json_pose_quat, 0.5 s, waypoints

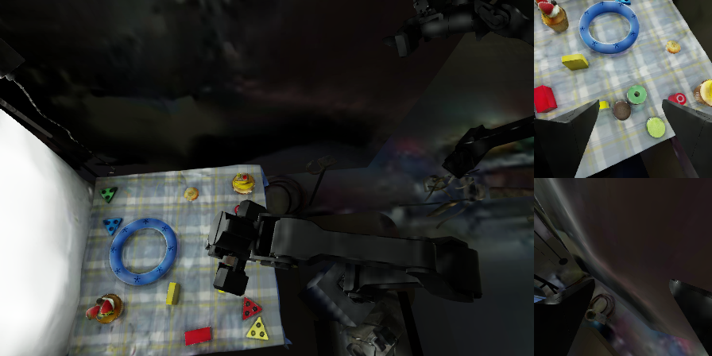R 354 -251 277, 77 0 -64, 0 -100 1, 86. L 268 428 146, 46 27 -84, 51 -86 1, 73. Camera 110 460 817, 30 -29 -91, -69 -72 0
{"right": {"position": [0.354, -0.251, 0.277], "rotation": [0.004, 0.904, 0.005, 0.427], "gripper": 0.086}, "left": {"position": [0.268, 0.428, 0.146], "rotation": [0.071, -0.926, -0.254, -0.270], "gripper": 0.073}}

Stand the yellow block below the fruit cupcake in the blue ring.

{"left": {"position": [0.236, 0.493, 0.083], "rotation": [0.079, -0.907, -0.357, -0.207], "gripper": 0.074}}
